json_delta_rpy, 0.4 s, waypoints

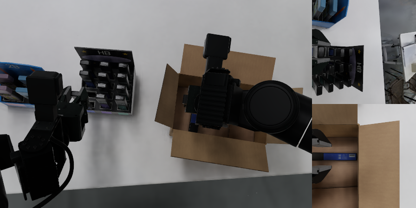R 494 -81 107, 19 -3 -98, -16 -99 0, 35. L 498 195 178, 71 -5 -71, -7 -100 -1, 23. Camera 326 28 803, 24 -1 -97, 0 -100 0

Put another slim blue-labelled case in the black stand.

{"right": {"position": {"x": 0.5, "y": -0.2, "z": -13.9}, "rotation": {"roll": -0.1, "pitch": 0.1, "yaw": 0.1}, "grip": 0.32}, "left": {"position": {"x": 12.4, "y": -0.7, "z": 1.4}, "rotation": {"roll": -0.1, "pitch": -0.1, "yaw": 0.1}, "grip": 0.10}}
